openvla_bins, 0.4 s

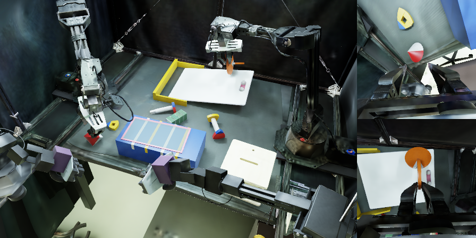R 220 -254 1190, 34 47 82, 90 9 -42, 8. L -331 37 996, -25 59 77, 54 74 -39, 62. Camera 800, 0 -73 -68

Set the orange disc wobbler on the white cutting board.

129 141 134 144 116 128 0 121 139 145 127 131 119 254
